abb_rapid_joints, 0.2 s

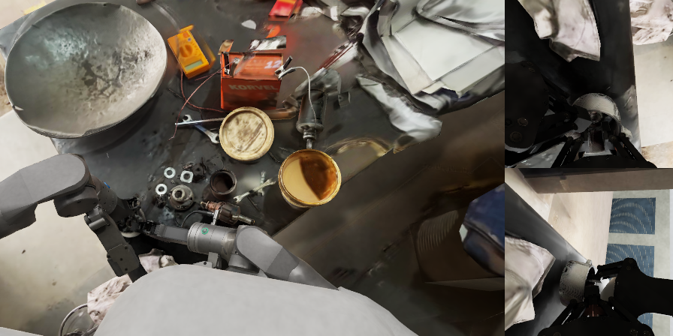R joints 12 8 -65 -91 -77 -22 15, 207 277 44, 4 96 -29, 1 29 96, 0. L joints 67 89 -37 -132 24 -6 -69, 225 307 27, 0 1 -100, -60 80 1, 16. Camera 118 12 794, 33 6 -94, 18 -98 0
T_ROB_R: MoveAbsJ [11.9,7.6,-65.1,-91.1,-77.2,-22.3,14.5], vmax, fine, tool0;
T_ROB_R: g_MoveTo 0.0;
T_ROB_L: MoveAbsJ [66.7,89.2,-36.8,-132.1,23.8,-5.6,-69.0], vmax, fine, tool0;
T_ROB_L: g_MoveTo 16.3;

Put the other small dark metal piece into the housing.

T_ROB_R: MoveAbsJ [11.8,7.7,-65.2,-90.8,-77.3,-22.2,15.1], vmax, fine, tool0;
T_ROB_L: MoveAbsJ [65.5,87.3,-38.4,-133.4,22.5,-6.6,-72.0], vmax, fine, tool0;
T_ROB_L: g_MoveTo 15.0;
